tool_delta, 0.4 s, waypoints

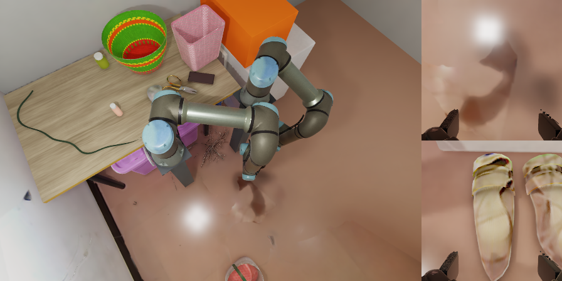R 526 1692 672, -26 89 37, 82 0 57, 88. L 324 1480 295, -3 96 -28, 55 25 80, 88. Camera 1777, 0 94 34, 100 0 0

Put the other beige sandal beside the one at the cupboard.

R561538425499479500500 L500500500500500500500
